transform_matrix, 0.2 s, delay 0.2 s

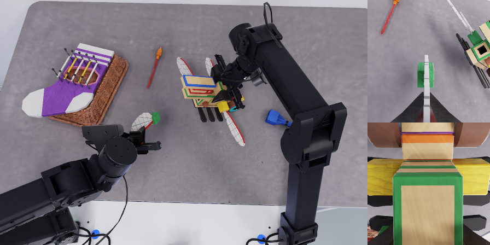R 375 -88 122, -16 48 -86, -95 -32 -1, 31. L 240 97 181, 79 -29 -54, -8 -92 39, 3. Camera -12 -14 824, 39 1 -92, 3 -100 0
right matrix: 0.277 -0.948 -0.158 0.375 -0.815 -0.319 0.484 -0.088 -0.509 -0.005 -0.861 0.122; gripper: 0.031
left matrix: 0.607 -0.079 0.791 0.240 0.263 -0.919 -0.293 0.097 0.750 0.386 -0.538 0.181; gripper: 0.003

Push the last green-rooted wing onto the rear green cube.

right matrix: -0.135 -0.988 -0.078 0.409 -0.740 0.048 0.670 -0.065 -0.658 0.149 -0.738 0.139; gripper: 0.016
left matrix: 0.294 -0.002 0.956 0.251 0.626 -0.755 -0.194 0.020 0.722 0.656 -0.220 0.193; gripper: 0.000
